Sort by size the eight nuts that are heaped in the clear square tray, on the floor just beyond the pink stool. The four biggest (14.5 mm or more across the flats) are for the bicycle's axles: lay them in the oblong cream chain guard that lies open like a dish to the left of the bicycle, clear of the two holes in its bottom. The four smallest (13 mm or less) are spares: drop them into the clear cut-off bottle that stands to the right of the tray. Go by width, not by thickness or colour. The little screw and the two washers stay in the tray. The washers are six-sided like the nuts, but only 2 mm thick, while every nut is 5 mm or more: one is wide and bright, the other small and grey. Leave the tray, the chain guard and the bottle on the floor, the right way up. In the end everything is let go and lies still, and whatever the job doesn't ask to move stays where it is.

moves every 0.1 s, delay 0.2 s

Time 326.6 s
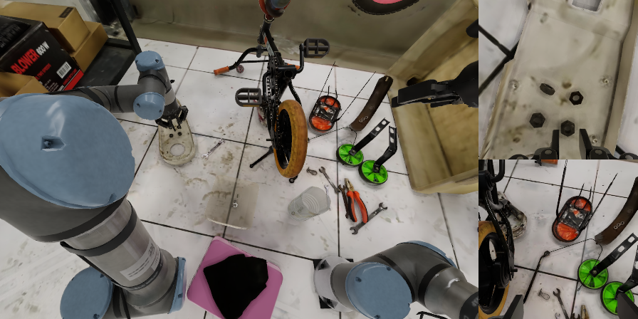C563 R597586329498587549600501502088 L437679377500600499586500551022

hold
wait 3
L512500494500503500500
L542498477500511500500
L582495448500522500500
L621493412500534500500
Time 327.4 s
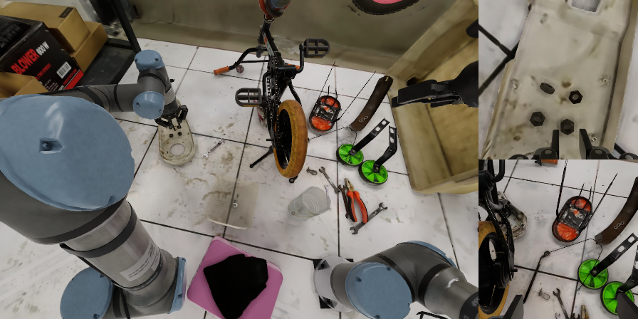C563 R597586329498587549600501502088 L439678377500600499587500550022

L605494421500530500500
L619495391500537500500
L586497415500528500500
L595498386500535500500
L568499410500527500500
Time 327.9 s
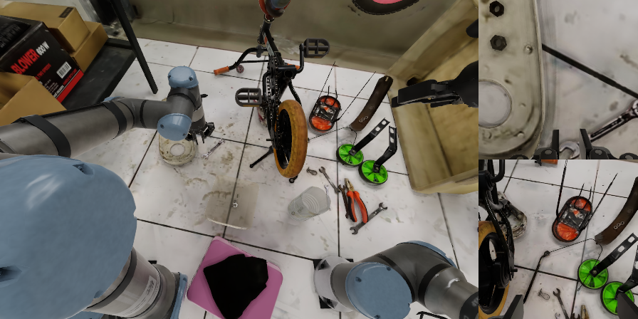C563 R597586329498587549600501502088 L470676352500600499598500520022

L573501384500534500500
L552502410500526500500
L551504393500530500500
L543505391500530500500
L534505403500527500500
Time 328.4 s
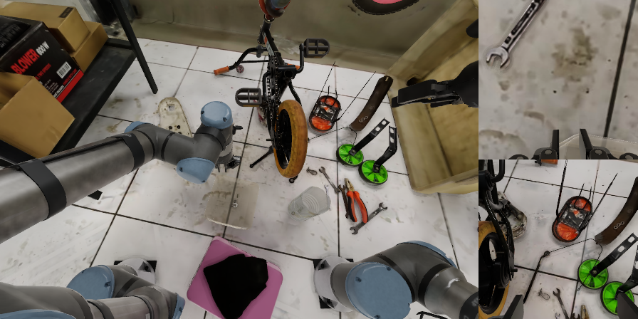C563 R597586329498587549600501502088 L491676322500600499599500489022

L522505428500520500500
L512504455500512500500
L506503476500507500500
L503502488500503500500
L501501494
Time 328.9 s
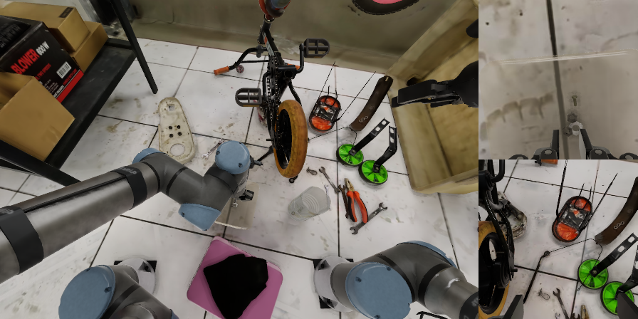C563 R597586329498587549600501502088 L498677299500600500595500469022

L500501497
hold
hold
hold
hold
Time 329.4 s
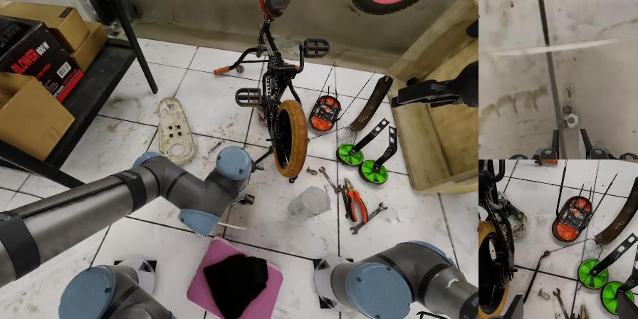C563 R597586329498587549600501502088 L499677297500600500594500467022

hold
L501504503
L502508506
L503511508
L503513509
L503512509
L503511509
L502511508
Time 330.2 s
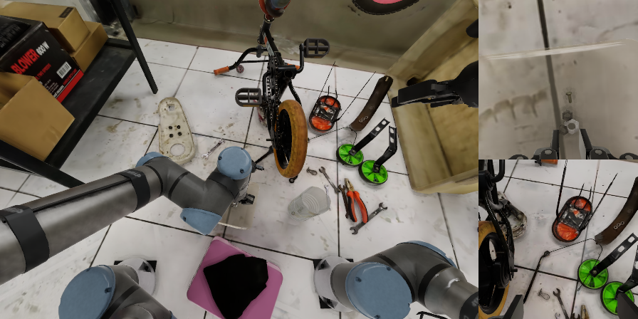C563 R597586329498587549600501502088 L499680298500600500594500467022

L502510507
L502509507
L502508506
L502507506
L502506505
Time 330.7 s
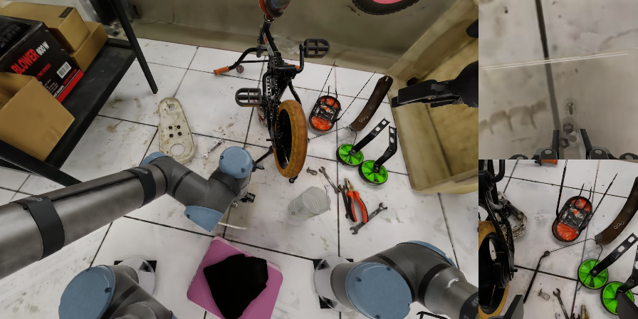C563 R597586329498587549600501502088 L500683300500600500594500467022

L502506505
L501505504
L501504503
L501504502
L501504502
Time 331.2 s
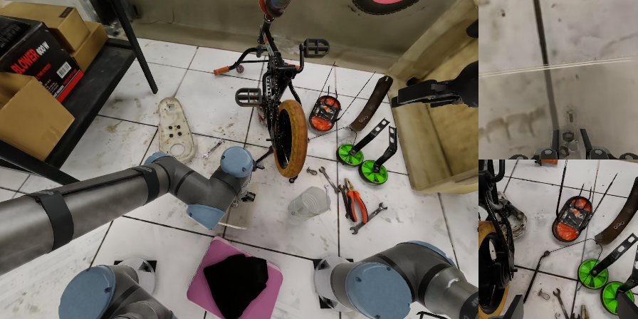C563 R597586329498587549600501502088 L500685301500600500594500467022

L500504501
L500504501
L500505501
L500505500
L500505500
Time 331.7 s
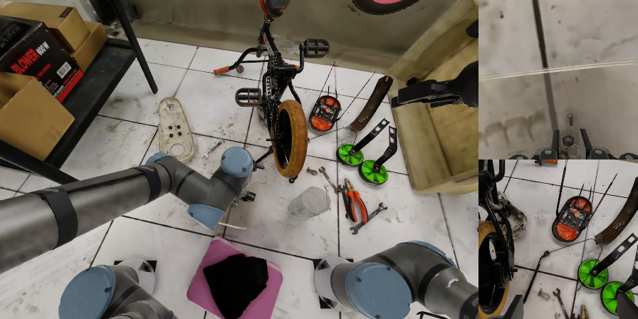C563 R597586329498587549600501502088 L501686302500600500594500467022

L500505500
L500505500
L500505500
L499504500
L499503500
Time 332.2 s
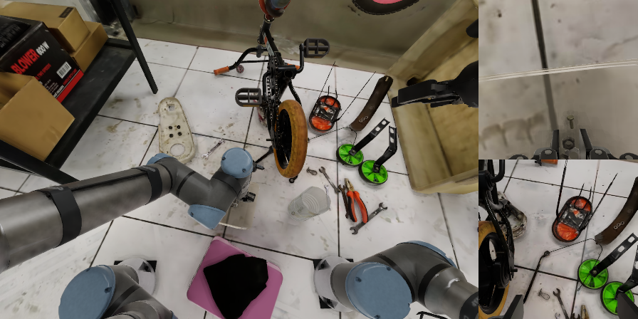C563 R597586329498587549600501502088 L501687302500600500594500467022

L499502500
hold
hold
hold
L500501500500500500478
L500500500500500500478
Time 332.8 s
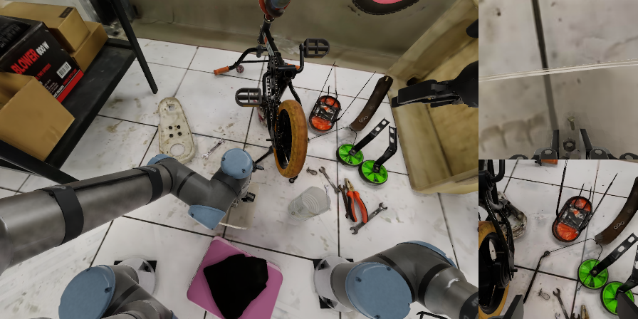C563 R597586329498587549600501502088 L500688302500600500594500467022

L500500500500500500478
hold
L500500500500500500488
L500500500500500500490
L500500500500500500490
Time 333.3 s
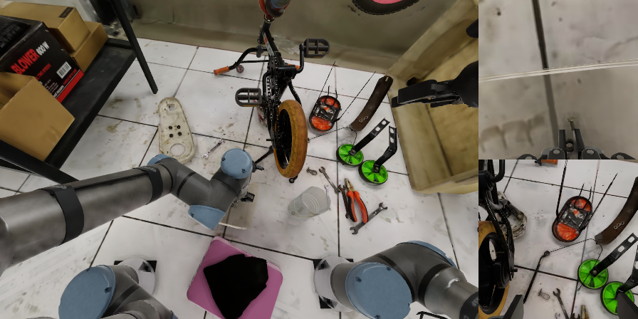C563 R597586329498587549600501502088 L500688302500600500594500467011

L501493501500500500490
L502476502
L502454503
L502433503
L500424500
L499431498
L499450497
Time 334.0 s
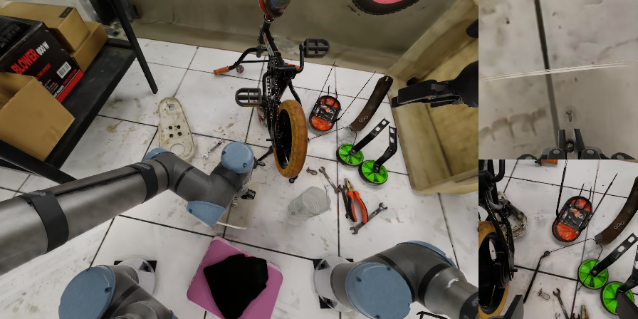C563 R597586329498587549600501502088 L501680303500600499594500467011

L499468498
L500482499
L500491500
L501495500
L501497500
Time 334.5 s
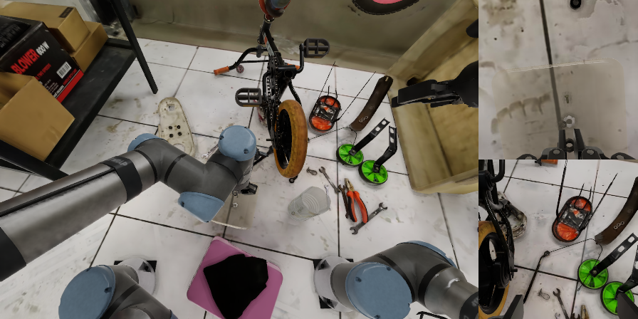C563 R597586329498587549600501502088 L500665302500600499594500467011

L501498500
hold
hold
hold
hold
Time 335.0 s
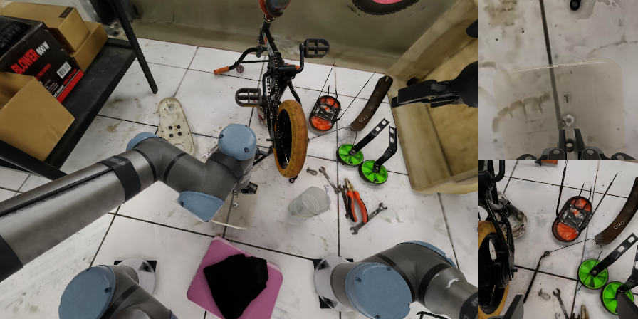C563 R597586329498587549600501502088 L501664302500600500594500467011

hold
L506497502
L523488505
L549475509
L578462509
L606450504
L626444495
L602455492
L606456481
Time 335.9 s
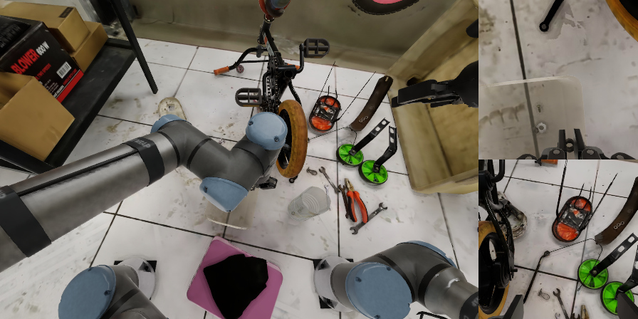C563 R597586329498587549600501502088 L521654304500600500594500467011

L602459472
L597462467
L580470469
L555480477
L533489485
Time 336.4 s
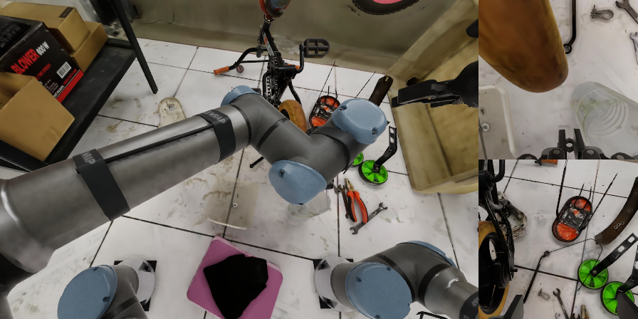C563 R597586329498587549600501502088 L552641297500600500594500467011

L517495492
L508498496
L503500498
hold
hold
